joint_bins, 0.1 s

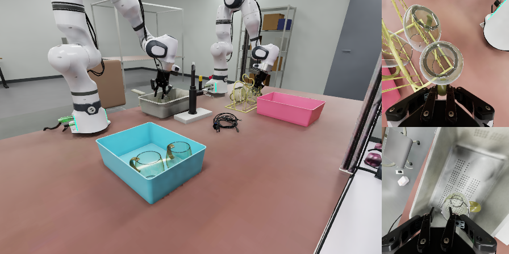R joints 35 2 47 -145 17 137 -52, 14 -114 111, -23 -13 -96, 82 52 -26, 44. L joints 10 -1 1 -161 -19 145 149, 298 565 64, -19 -23 -95, -86 51 5, 17. Camera 990 -823 429, -64 65 -40, 71 70 1

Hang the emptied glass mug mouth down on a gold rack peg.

129 130 128 127 126 131 129 128 128 128 128 128 127 129 128 13
